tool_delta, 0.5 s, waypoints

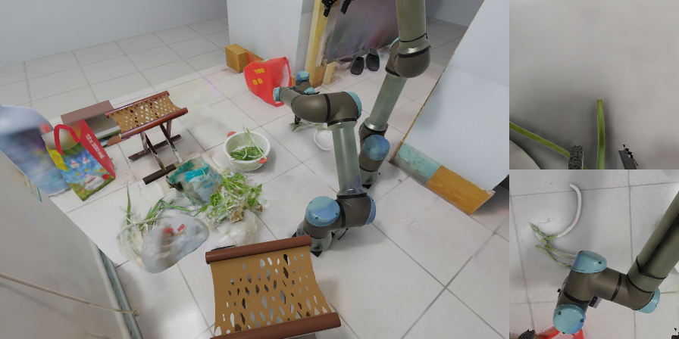R 313 316 1112, -10 98 18, -87 0 -50, 87. L 271 988 1311, 0 100 0, -3 0 100, 25. Camera 1014, 0 74 67, 100 0 0

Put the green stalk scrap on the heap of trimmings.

R500500500500500500501 L499500499501500501475
